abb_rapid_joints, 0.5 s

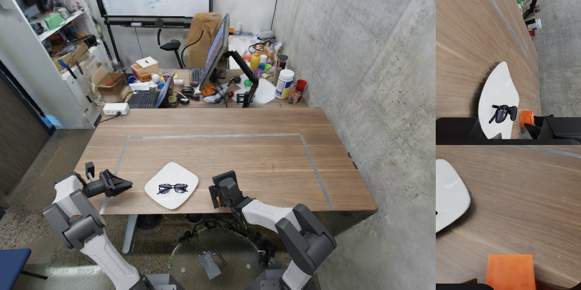R joints 35 99 48 10 11 9, 358 -33 33, 72 27 -63, 35 -94 1, 74. L joints 40 127 96 -61 71 16, 385 369 108, 60 -73 -33, 2 -40 92, 22. Camera -65 18 888, 65 -4 -76, -4 -100 1
T_ROB_R: MoveAbsJ [34.7,98.7,47.9,10.5,10.9,8.8], vmax, fine, tool0;
T_ROB_R: g_MoveTo 74.0;
T_ROB_L: MoveAbsJ [40.1,127.1,95.7,-60.9,70.7,15.9], vmax, fine, tool0;
T_ROB_L: g_MoveTo 21.6;

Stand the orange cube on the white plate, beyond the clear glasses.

T_ROB_R: MoveAbsJ [34.1,99.9,49.4,10.7,11.1,8.4], vmax, fine, tool0;
T_ROB_L: g_MoveTo 22.0;
